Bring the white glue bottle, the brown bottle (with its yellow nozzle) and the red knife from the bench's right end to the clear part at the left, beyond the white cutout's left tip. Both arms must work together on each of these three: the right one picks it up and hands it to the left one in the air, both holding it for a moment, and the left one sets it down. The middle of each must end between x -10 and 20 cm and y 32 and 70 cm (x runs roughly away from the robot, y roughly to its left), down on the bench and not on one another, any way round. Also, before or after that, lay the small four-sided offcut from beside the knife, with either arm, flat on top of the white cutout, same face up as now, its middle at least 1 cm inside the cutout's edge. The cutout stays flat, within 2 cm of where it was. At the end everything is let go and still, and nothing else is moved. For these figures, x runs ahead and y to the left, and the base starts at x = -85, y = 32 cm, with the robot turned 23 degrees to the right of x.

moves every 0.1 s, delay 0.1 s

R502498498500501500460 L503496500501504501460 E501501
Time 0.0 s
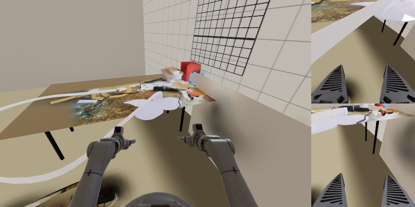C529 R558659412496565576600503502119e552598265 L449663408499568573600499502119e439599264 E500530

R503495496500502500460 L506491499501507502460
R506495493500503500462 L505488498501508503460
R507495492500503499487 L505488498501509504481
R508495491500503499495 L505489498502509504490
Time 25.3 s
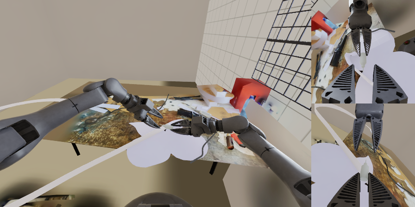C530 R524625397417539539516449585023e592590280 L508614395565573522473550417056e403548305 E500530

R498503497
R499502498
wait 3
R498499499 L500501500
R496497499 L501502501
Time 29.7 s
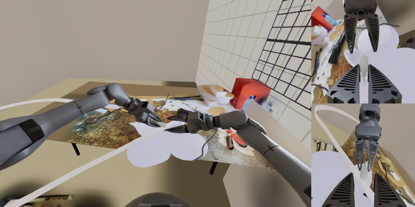C530 R517616394417539539515447584061e596589276 L508621399564573524475549417024e405548308 E500530

R504500494e509496497 L495500505
R503502494 L496502503
R503502495 L497503502
R503500496 L497503502
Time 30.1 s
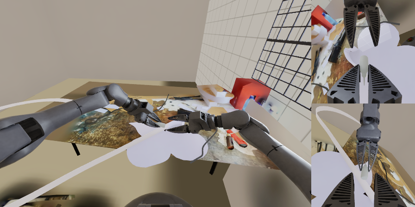C530 R519615393417539539515448584061e598589275 L506621400564573524475550417024e406547308 E500530

R503500496 L498503502
R503501495 L498503502
R503501495 L498503502
R502502496 L499502502
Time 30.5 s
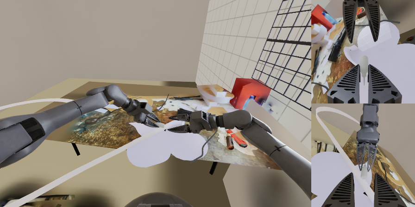C530 R520613392417539539515447584061e599588274 L505623401564573524475549417024e406547308 E500530

R501503497
R501503497
R501503497
R500502498
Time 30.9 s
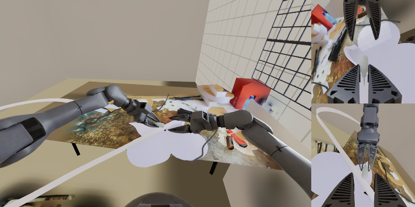C530 R520614391417539539515448584061e600588274 L505623401565573524475549417024e406547309 E500530

hold
hold
hold
R499498502500501501500e499500501
R497491507500503504500e498502499
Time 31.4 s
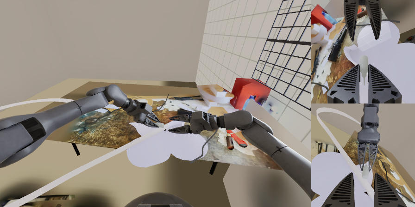C530 R520614391417539539516449584061e600588273 L505623401564573524475550417024e406547309 E500530

R496480516500508508500e495504496
R496472523500512512500e493507492
R499467526499515515500e490510489
R506465530498518518500e488511486
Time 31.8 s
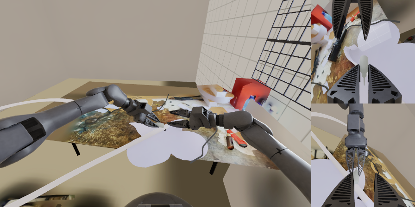C530 R520604398418528550533452581061e598590271 L505623401564573524475550417024e406547309 E500530

R515467532496521520500e487512483
R527472531495524520500e485513480
R539480528493526520500e484513477
R549492522491527519500e483513476
